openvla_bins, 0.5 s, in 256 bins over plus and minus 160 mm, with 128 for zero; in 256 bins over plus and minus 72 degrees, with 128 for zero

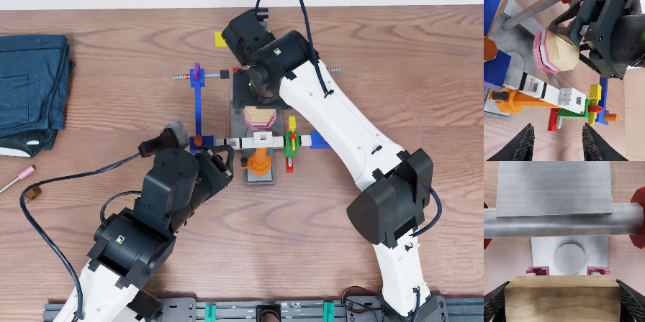R 36 -127 817, -5 5 100, 100 0 5, 66. L -33 -9 693, 44 -49 75, 61 -45 -65, 32. Camera 891, 0 -33 -94

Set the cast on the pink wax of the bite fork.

126 125 135 128 128 129 156 128 128 128 128 128 128 92
